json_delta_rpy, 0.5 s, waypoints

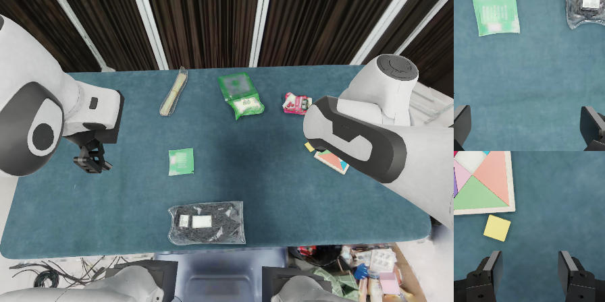R 447 -287 168, 1 1 -100, -82 57 -1, 45. L 334 258 310, 0 -3 -100, -100 -4 0, 85. Camera 139 -11 833, 36 1 -93, 6 -100 1

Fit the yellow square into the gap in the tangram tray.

{"right": {"position": {"x": 48.5, "y": -14.6, "z": -86.2}, "rotation": {"roll": -0.3, "pitch": 0.9, "yaw": -16.7}}}
